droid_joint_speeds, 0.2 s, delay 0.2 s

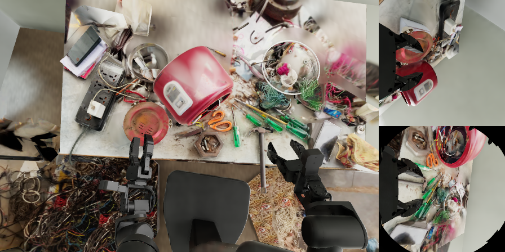R joints 27 -9 5 -155 1 75 8, 348 -179 148, 70 17 -69, 24 -97 1, 73. L joints 53 1 12 -124 58 -8 -13, 298 336 161, 98 11 -14, 17 -67 72, 67. Camera 228 148 975, 17 2 -99, 14 -99 0

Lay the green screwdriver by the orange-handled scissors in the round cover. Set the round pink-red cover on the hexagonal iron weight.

[-0.09, -0.04, 0.25, 0.20, -0.48, -0.02, -0.71, 0.38, -0.12, -0.01, -0.66, 0.33, 0.37, -0.82, -0.07, 0.52]
